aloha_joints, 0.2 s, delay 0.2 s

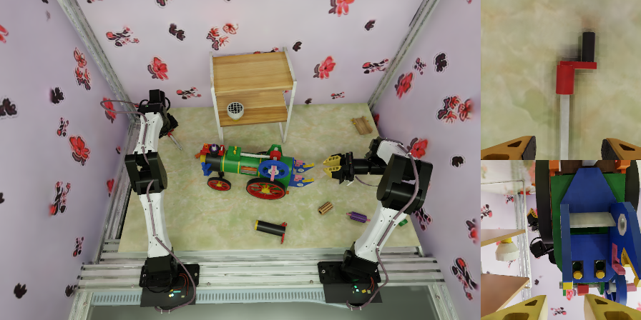R joints -20 118 80 -89 -73 52, 336 -258 149, 16 96 -23, -99 17 1, 21. L joints 4 142 135 -58 -4 -32, 575 373 88, 40 12 -91, 59 -79 16, 41. Camera -129 44 961, 53 1 -85, -1 -100 -2
[0.073, 2.473, 2.351, -1.008, -0.070, -0.563, 0.44, -0.346, 2.057, 1.397, -1.555, -1.277, 0.910, 0.22]

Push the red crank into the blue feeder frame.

[0.079, 2.494, 2.342, -0.960, -0.074, -0.570, 0.44, -0.346, 2.057, 1.397, -1.555, -1.277, 0.910, 0.22]
